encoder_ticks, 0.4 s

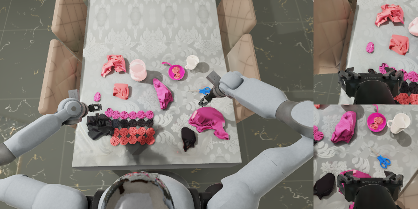R joints 50 42 -119 95 90 -37 -14, 498 -290 108, 18 17 -97, 70 -72 0, 100. L joints -11 -15 71 -113 -133 28 -53, 458 318 99, 35 1 -94, 11 -99 3, 101. Camera 56 -40 1236, 34 1 -94, -2 -100 -1
2618,2524,698,3127,3072,1633,1887,100,1918,1875,2859,764,535,2364,1443,101

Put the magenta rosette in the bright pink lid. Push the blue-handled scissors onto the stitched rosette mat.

2590,2637,627,2981,2926,1797,1664,101,1943,1868,2872,797,686,2351,1562,101
